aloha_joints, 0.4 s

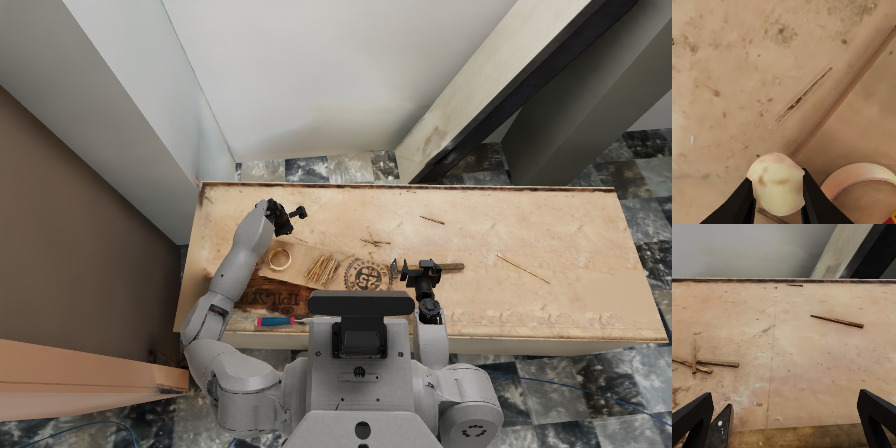R joints 31 -3 -3 126 -4 -27 1, 445 -238 146, 93 1 -37, 1 -100 -1, 89. L joints 24 36 -29 -89 -37 43 85, 591 252 90, 7 -18 -98, -93 -37 0, 26. Camera 9 31 1378, 43 2 -90, 2 -100 -1
[0.415, 0.635, -0.508, -1.547, -0.639, 0.758, 1.477, 0.29, 0.541, -0.049, -0.045, 2.193, -0.072, -0.467, 0.011, 0.99]

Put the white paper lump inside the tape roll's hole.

[0.231, 0.777, -0.450, -1.748, -0.572, 0.647, 1.475, 0.18, 0.538, -0.048, -0.042, 2.196, -0.071, -0.473, 0.009, 0.99]
